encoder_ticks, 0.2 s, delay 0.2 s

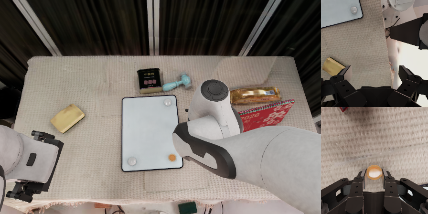R joints 9 29 10 -122 -10 151 72, 541 -59 26, 1 0 -100, -100 1 -1, 27. L joints 6 -46 7 -160 5 114 54, 292 317 280, -1 0 -100, -100 1 1, 85. Camera 260 47 847, 39 4 -92, 15 -99 3
2154,2382,2158,658,1934,3771,2864,27,2118,1521,2123,223,2110,3343,2660,85

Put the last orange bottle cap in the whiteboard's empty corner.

2229,2423,2186,824,1932,3632,2905,0,2118,1521,2123,223,2110,3343,2660,85
